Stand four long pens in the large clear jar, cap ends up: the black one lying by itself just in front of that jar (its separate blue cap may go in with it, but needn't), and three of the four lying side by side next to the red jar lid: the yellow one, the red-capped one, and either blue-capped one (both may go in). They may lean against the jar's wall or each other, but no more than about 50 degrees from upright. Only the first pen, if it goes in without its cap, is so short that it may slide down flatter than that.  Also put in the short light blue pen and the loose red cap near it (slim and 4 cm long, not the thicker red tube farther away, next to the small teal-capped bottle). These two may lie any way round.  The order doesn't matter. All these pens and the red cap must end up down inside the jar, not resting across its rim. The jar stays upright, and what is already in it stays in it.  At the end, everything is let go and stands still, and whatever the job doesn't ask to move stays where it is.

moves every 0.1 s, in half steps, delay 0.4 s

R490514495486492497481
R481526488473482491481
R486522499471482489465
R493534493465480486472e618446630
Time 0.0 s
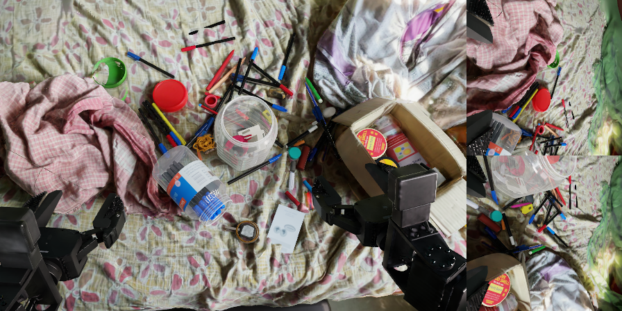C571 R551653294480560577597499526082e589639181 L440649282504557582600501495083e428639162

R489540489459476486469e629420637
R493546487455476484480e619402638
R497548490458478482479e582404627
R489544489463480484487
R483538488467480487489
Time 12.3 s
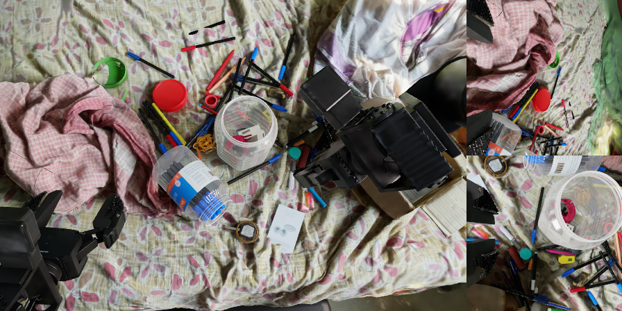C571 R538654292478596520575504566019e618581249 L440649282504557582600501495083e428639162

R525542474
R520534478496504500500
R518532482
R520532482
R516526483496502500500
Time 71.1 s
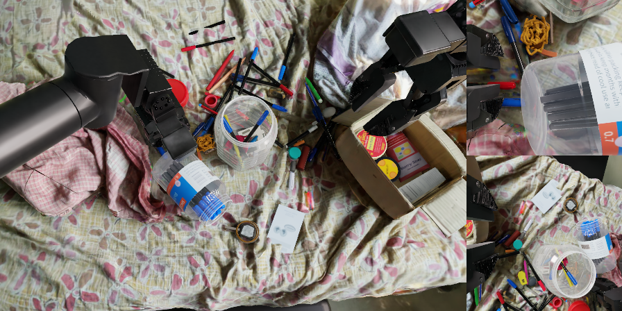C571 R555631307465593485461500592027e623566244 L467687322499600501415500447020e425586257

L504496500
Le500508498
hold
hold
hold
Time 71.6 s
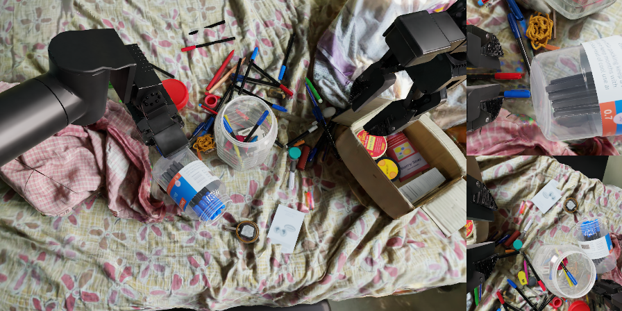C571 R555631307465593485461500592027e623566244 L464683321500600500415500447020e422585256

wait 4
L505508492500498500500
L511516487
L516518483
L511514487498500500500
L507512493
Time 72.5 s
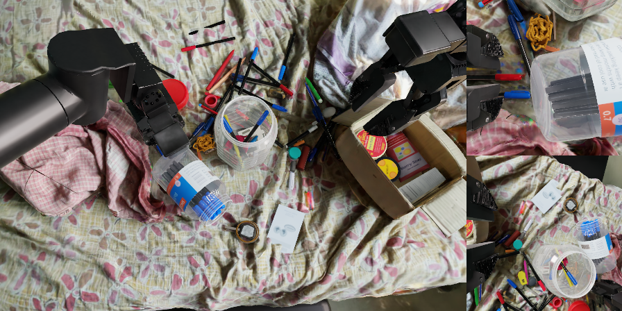C571 R555631307465593485461500592027e623566244 L464683321500600500415500447020e422586256

L504514496
L504514498
L504514498
L504514498
L502512498
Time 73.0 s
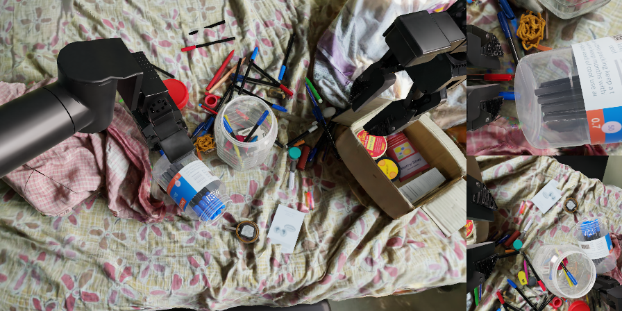C571 R555631307465593485461500592027e623566244 L466686319500600500416500446020e422587256

L502508498
L502506498
L502504498
L502504498
L502504498
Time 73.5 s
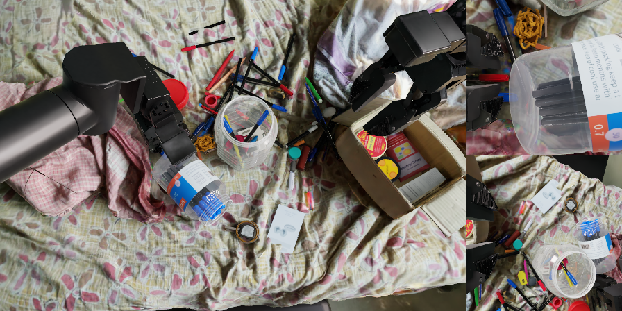C571 R555631307465593485461500592027e623566244 L466689319500600499416500446020e423588256

L502504498
L500504498
L500504498
L500504498
L500504498
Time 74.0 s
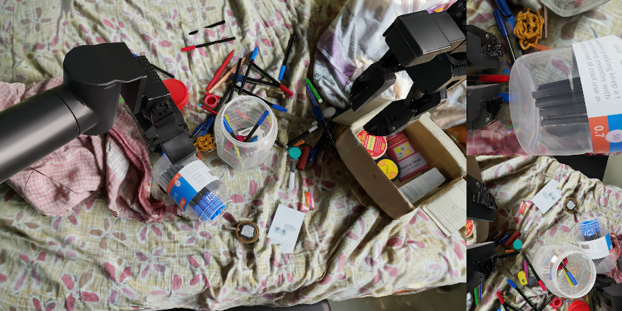C571 R555631307465593485461500592027e623566244 L466689319500600500416500446020e423588256

L500504496
L500504496
L500504498
L500504498
L500502496
L500502496500500500492
L498502496500500500492
L500502496500500500488
L500504498500500500489
L500504496500500500491
L502506496500500500493
L502506496500500500495
L502506496500500500495
L498496504
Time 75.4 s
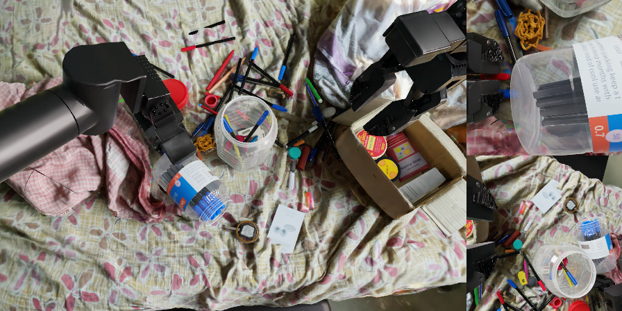C571 R555631307465593485461500592027e623566244 L466688319500600500416500446008e423588256

L493488509
L488462515
L488438519
L496452516
L503478508
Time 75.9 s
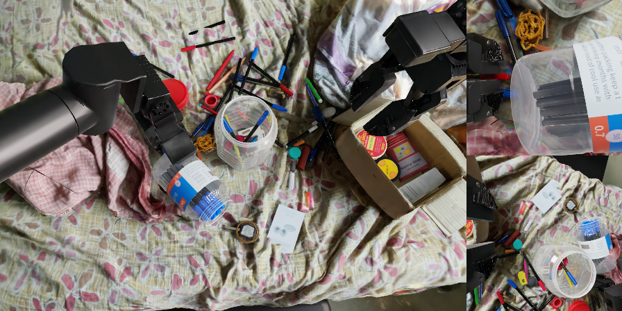C571 R555631307465593485461500592027e623566244 L466688319500600500416500446008e423588256

L504494500
L502494500
L502496500
L502496500
L502494500
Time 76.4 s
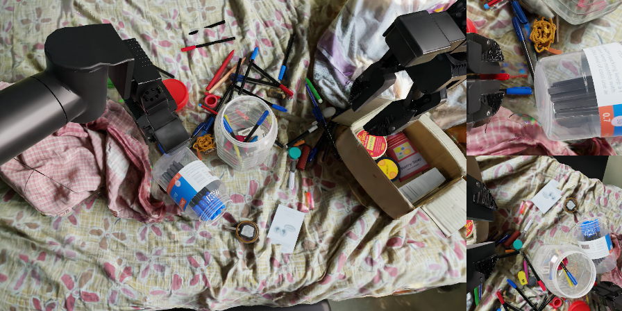C571 R555631307465593485461500592027e623566244 L464681321500600500416500445008e421584256

L502494500
L502496500
L502496500
L502494502
L502494502
L502496500
L523452494489496489493
L544408486480490476493
L555380495481488470493
L551380493479488470493
L549384493479488470493
L551384493479486470493
L553382489479488470493
L551382489479488470493
L556384487479488470493
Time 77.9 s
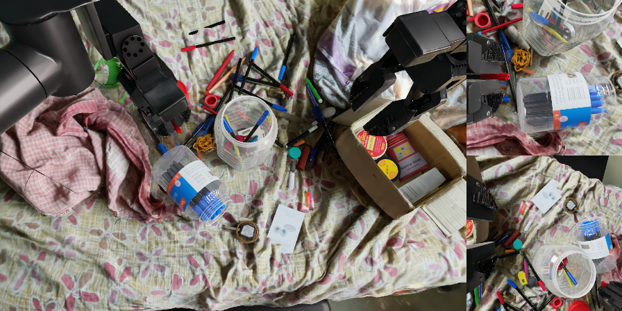C571 R555631307465593485461500592027e623566244 L474660317521596482422505438008e421580257

L558388486479488470493
L566398482479488470493
L573406477479488470493
L569428477480492474493
L564444478484494478493
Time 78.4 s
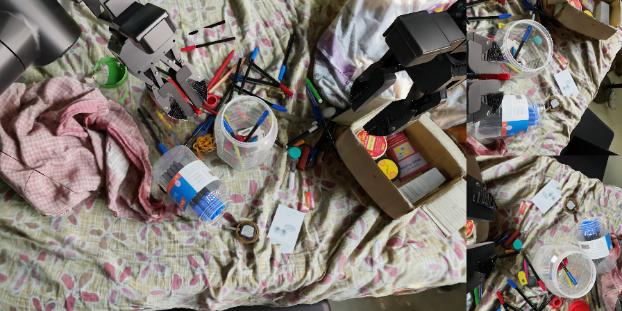C571 R555631307465593485461500592027e623566244 L487633313547582467432511428008e421577257

L566456478486494481493
L544472482491496487493
L544476482489496487493
L558474480486494482493
L569470475486494481493
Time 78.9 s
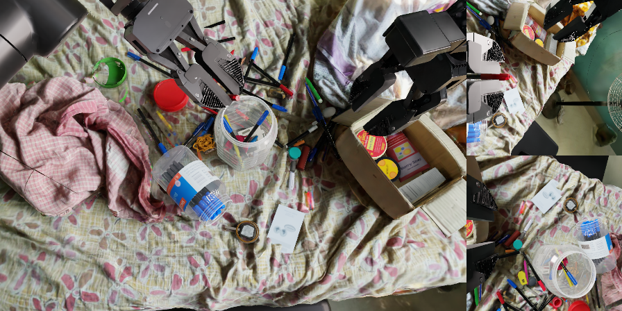C571 R555631307465593485461500592027e623566244 L504615308567563460442511419008e421576257

L548506485482492476493
L522540500477490472493
L499570512476490474493
L490568515480492476493
L488560517482492480493
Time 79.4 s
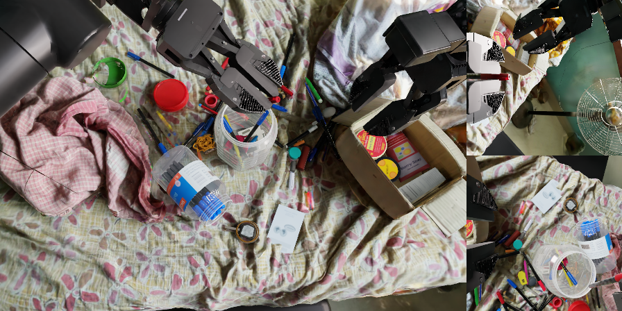C571 R555631307465593485461500592027e623566244 L517610304578547458448510415008e423580257

L488556515484492482493
L491546513488494483493
L493538511489494485493
L497528510491494489493
L497520508493496491493
